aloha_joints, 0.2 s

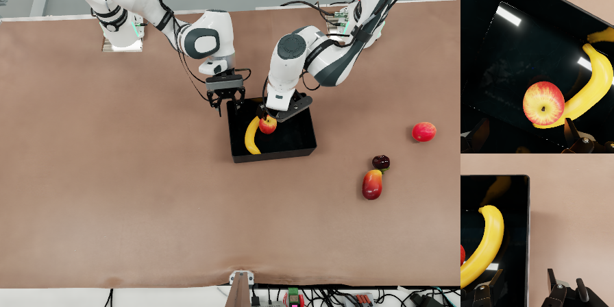R joints 17 34 40 -118 -91 137 117, 417 -21 87, 60 8 -80, 14 -99 0, 58. L joints -23 17 -19 -124 9 142 -82, 425 151 115, 2 -2 -100, 56 -83 2, 90. Camera 889 57 1028, -31 -6 -95, -5 100 -5
[-0.407, 0.305, -0.324, -2.169, 0.164, 2.480, -1.431, 1.00, 0.303, 0.587, 0.701, -2.056, -1.591, 2.389, 2.035, 0.64]

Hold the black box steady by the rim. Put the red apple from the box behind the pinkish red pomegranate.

[-0.457, 0.350, -0.283, -2.088, 0.158, 2.422, -1.666, 1.00, 0.304, 0.580, 0.702, -2.059, -1.592, 2.388, 2.039, 0.64]
